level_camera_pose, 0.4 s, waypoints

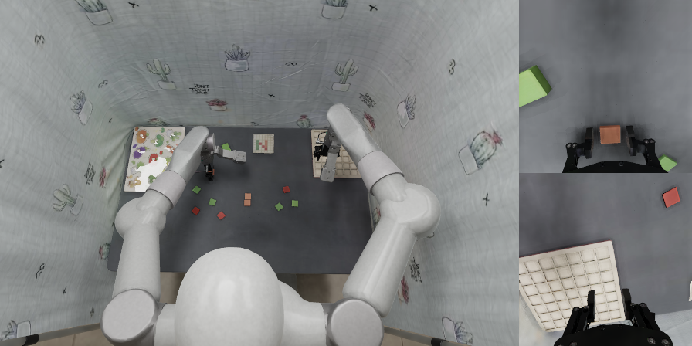R 251 1081 477, 0 100 0, -99 0 15, 33. L -183 1210 471, 0 100 0, 5 0 -100, 40. Camera 1223, 1 93 36, 100 -1 0
R563770369500600500401500515033 L454803368500600500505500400040

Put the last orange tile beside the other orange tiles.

R563770369500600500401500515034 L455803368501600500506500400039
